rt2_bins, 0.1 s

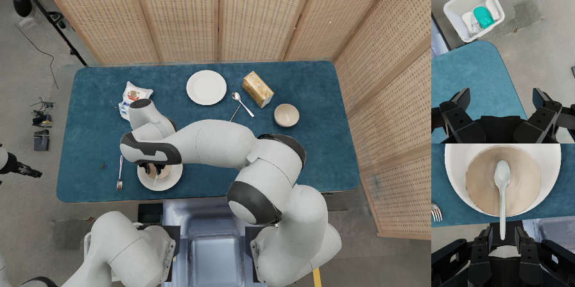R 284 248 130, -47 3 -88, -7 -100 0, 32. L 262 704 192, -1 0 -100, 32 95 0, 85. Camera 72 4 1107, 32 -1 -95, 1 -100 1

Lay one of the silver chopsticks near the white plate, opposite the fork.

0 135 120 127 128 125 125 159 128 128 128 128 128 128 0
